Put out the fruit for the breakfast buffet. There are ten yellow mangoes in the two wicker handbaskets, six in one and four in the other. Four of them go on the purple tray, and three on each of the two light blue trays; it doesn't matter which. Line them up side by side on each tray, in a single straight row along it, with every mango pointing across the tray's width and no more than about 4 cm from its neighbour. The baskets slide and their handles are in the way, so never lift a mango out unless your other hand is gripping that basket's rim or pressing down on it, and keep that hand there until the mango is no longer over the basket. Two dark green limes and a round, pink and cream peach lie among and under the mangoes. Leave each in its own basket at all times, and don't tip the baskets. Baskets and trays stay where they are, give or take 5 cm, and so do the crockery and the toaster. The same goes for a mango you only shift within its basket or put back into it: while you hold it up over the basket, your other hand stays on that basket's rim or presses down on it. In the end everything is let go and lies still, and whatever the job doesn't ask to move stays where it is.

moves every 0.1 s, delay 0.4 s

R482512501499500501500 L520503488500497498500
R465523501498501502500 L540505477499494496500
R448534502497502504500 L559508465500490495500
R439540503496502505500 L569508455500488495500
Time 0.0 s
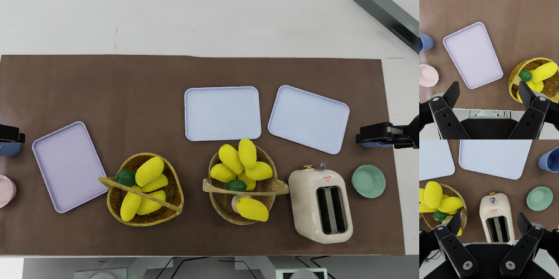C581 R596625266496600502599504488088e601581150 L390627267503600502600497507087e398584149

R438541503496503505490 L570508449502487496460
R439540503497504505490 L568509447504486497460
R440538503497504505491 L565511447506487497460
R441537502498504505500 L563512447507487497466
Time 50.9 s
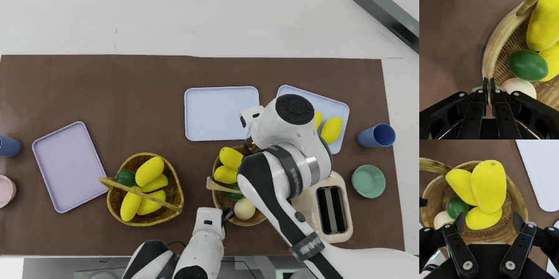C581 R532681260490598480541522589076e589588167 L516698216524595522570467563006e426587126

hold
R500501500
R500503500
R499519497
R498534494
R498539492
R500536491
R501525493
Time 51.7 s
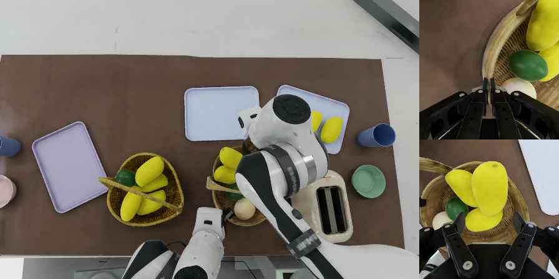C581 R532683260490597480539523589076e589588168 L516698216524595522570467563006e426587126

R502515495
R502508496
R502505497
R502504497
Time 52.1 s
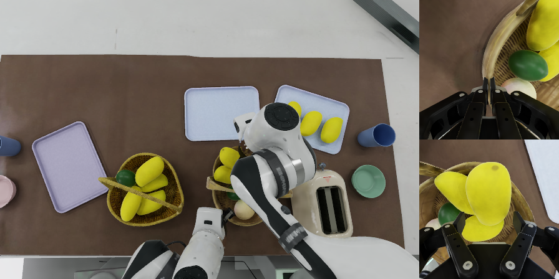C581 R530693258490597479539523589076e588590170 L516698216524595522570467563006e426587126

R502503497
R495502498
R488502499
R484501500
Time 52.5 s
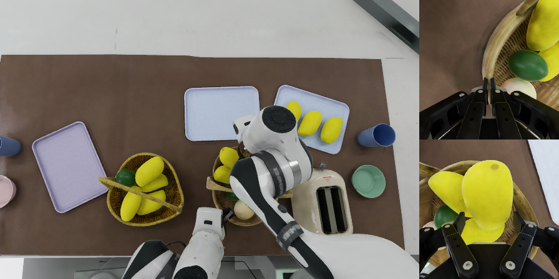C581 R530695258490597479539523589076e587590171 L516698216524595522570467563006e426587126

R481501502
R484500503
R487500505
R492501504499502499460
R495501503499502499460
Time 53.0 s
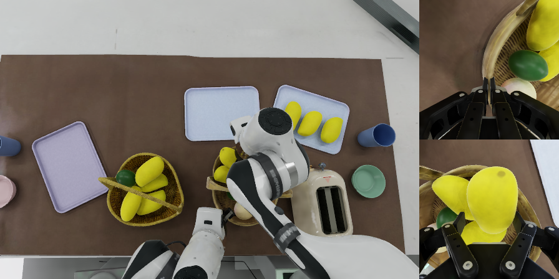C581 R528696257490597480538523590076e587590171 L516698216524595522570467563006e426587126

R497501502499502498460
R498500501499502498460
R498500501499502498460
R498500501499502498460
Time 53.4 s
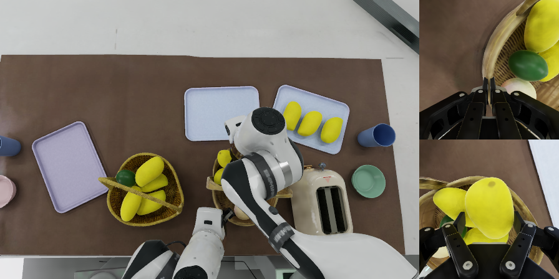C581 R524696258490597480538523590070e586591172 L516698216524595522570467563006e426587126

R498500502
R499501502
R499501502
R500501502
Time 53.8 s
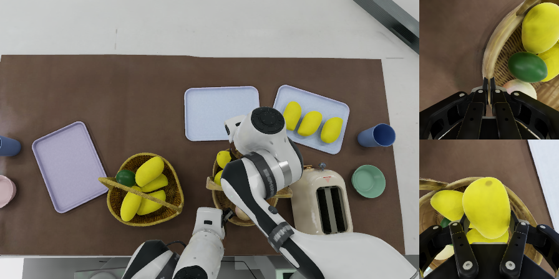C581 R524696258490597480539523589063e585591172 L516698216524595522570467563006e426587126

R501501502
R501502502
R501502501
R501502501
